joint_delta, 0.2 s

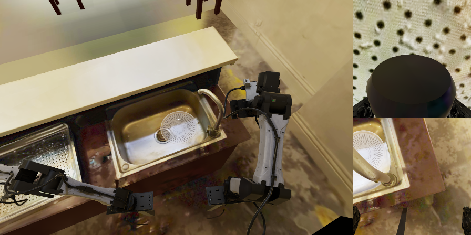R joints -14 76 98 -83 -6 -13, 273 -278 308, 48 -1 -88, 0 -100 1, 94. L joints 76 137 117 -74 6 -54, 121 661 33, 8 -9 -99, 77 64 0, 58. Camera -113 10 963, 49 -2 -87, -8 -100 -2

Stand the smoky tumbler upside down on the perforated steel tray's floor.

L501490510485500500459
